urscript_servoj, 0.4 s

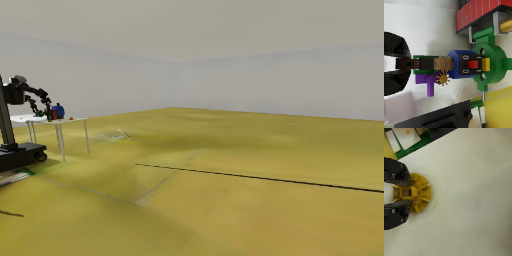R joints -46 -72 83 -122 -33 63 21, 260 -355 31, -1 -1 -100, 91 -41 -1, 25. L joints -34 68 -59 -115 12 23 -56, 343 186 123, -6 -50 -86, -99 15 -1, 18. Camera -1644 -3842 562, 90 38 -21, 39 -92 0
servoj([-0.8056, -1.2649, 1.4484, -2.1235, -0.5784, 1.1073, 0.3610]) # right
rq_move(187) # right
servoj([-0.6002, 1.1878, -1.0263, -2.0009, 0.2034, 0.3998, -0.9748]) # left
rq_move(205) # left

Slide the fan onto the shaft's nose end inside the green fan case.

servoj([-0.8445, -1.3146, 1.4218, -2.2100, -0.6030, 1.1576, 0.3847]) # right
rq_move(255) # right
servoj([-0.6534, 1.1270, -1.0409, -1.8784, 0.1500, 0.2885, -1.0765]) # left
rq_move(244) # left
